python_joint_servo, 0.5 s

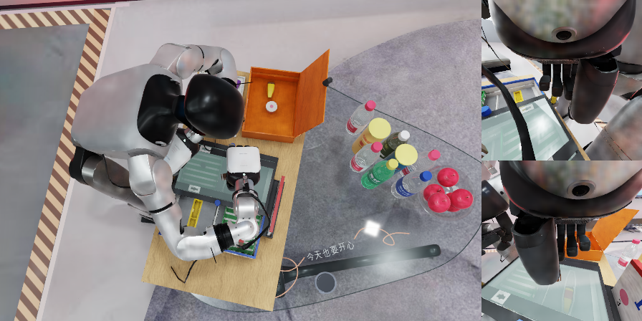R joints -81 -64 31 5 -27 -72 30, 168 -20 300, -19 2 -98, -23 97 7, 30, tips 6 91 209, -10 169 199, -14 78 131, -32 79 122, -52 87 115. L joints -73 42 -55 -33 28 -43 -52, -24 -14 298, -39 40 -83, 71 70 0, 28, tips -57 -96 195, -71 -170 185, -50 -79 119, -66 -79 108, -83 -83 96. Camera 234 -315 1457, -4 27 -96, 99 16 0
right.servo_j([-1.412, -1.110, 0.537, 0.084, -0.464, -1.260, 0.524])
right.gripper.move(0.030)
right.move_thumb(0.006, 0.091, 0.209)
right.move_index(-0.010, 0.169, 0.199)
right.move_middle(-0.014, 0.078, 0.131)
right.move_ring(-0.032, 0.079, 0.122)
right.move_little(-0.052, 0.087, 0.115)
left.servo_j([-1.282, 0.726, -0.966, -0.574, 0.485, -0.756, -0.910])
left.gripper.move(0.028)
left.move_thumb(-0.057, -0.096, 0.195)
left.move_index(-0.071, -0.170, 0.185)
left.move_middle(-0.050, -0.079, 0.119)
left.move_ring(-0.066, -0.079, 0.108)
left.move_little(-0.083, -0.083, 0.096)

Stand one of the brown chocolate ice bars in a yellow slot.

right.servo_j([-1.702, -0.937, 0.766, 0.334, -0.508, -1.536, 0.622])
right.gripper.move(0.029)
right.move_little(-0.051, 0.087, 0.115)
left.gripper.move(0.036)
left.move_thumb(-0.058, -0.097, 0.195)
left.move_index(-0.070, -0.170, 0.185)
